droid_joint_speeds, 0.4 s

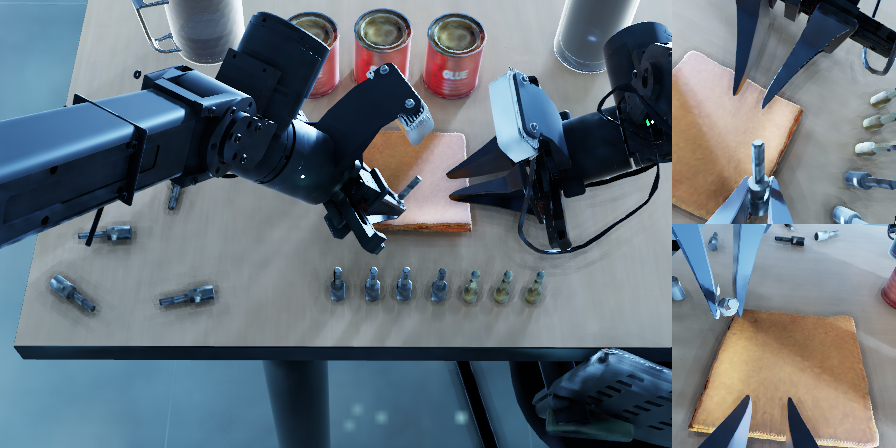R joints 4 141 103 -45 -65 -86, 456 -109 15, -5 90 -43, 100 6 1, 20. L joints -32 128 94 -22 28 23, 415 -39 39, 16 -66 -73, -89 -42 18, 12. Camera -6 -11 698, 52 2 -86, 3 -100 0

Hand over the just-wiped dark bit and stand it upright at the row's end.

[0.05, -0.42, -0.07, -0.24, 0.02, 0.36, 0.77, -0.02, -0.31, -0.56, 0.91, -0.07, 0.22, 1.00]
